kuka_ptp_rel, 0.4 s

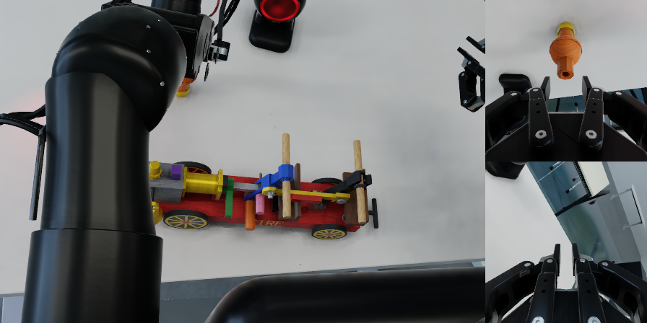R joints 77 -62 -19 109 53 -19 30, 479 -305 242, 88 7 -47, 44 -47 77, 17. L joints -100 -2 61 -54 12 -18 5, 543 121 133, 48 -12 -87, 23 97 -1, 44. Camera 3 197 883, 41 -18 -89, -9 -98 16

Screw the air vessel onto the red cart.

R: GRIP(18.0)
L: PTP_REL {A1 7.12, A2 -2.31, A3 -2.20, A4 10.58, A5 4.01, A6 -3.57, A7 -0.22}
L: GRIP(43.4)
